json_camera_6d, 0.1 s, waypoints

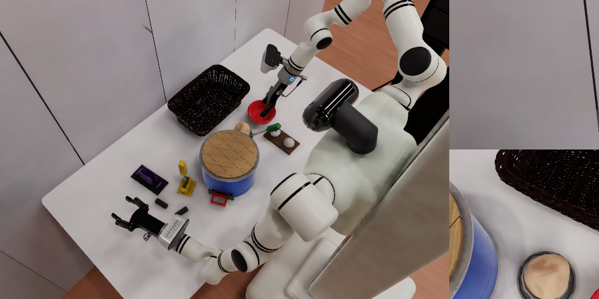R 138 -148 1327, -40 54 74, 17 -76 63, 62. L -303 176 1144, -87 -45 21, 48 -68 55, 62. Camera 1202, 0 -53 -85
{"right": {"position": [0.138, -0.148, 1.327], "rotation": [-0.902, -0.377, -0.213, 0.166, -0.756, 0.634], "gripper": 0.062}, "left": {"position": [-0.303, 0.176, 1.144], "rotation": [0.108, -0.582, -0.806, 0.480, -0.680, 0.555], "gripper": 0.062}}

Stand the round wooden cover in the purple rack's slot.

{"right": {"position": [0.100, -0.124, 1.300], "rotation": [-0.706, -0.691, 0.154, 0.675, -0.592, 0.441], "gripper": 0.062}, "left": {"position": [-0.303, 0.176, 1.144], "rotation": [0.108, -0.582, -0.806, 0.480, -0.680, 0.555], "gripper": 0.062}}
